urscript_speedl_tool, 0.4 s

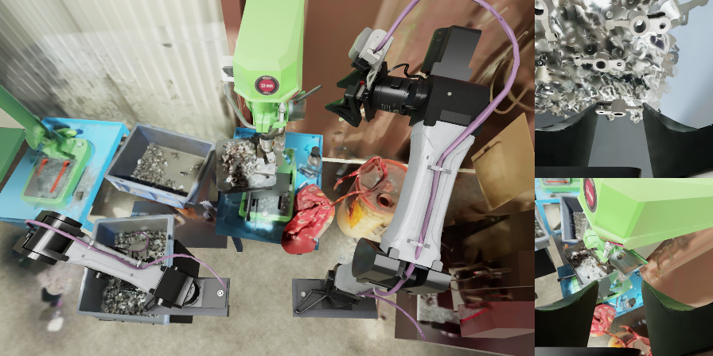R 136 409 410, -78 30 55, 47 -30 83, 52. L -440 1046 127, 4 100 -1, 100 -4 6, 53. Camera 831, 0 88 48, 100 0 0

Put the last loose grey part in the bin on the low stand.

speedl(in_tool([0.000, 0.000, 0.000, 0.00, 0.00, 0.00]), a=5) # right
rq_move(103) # right
speedl(in_tool([-0.001, -0.003, 0.033, -0.01, 0.00, 0.00]), a=5) # left
rq_move(120) # left
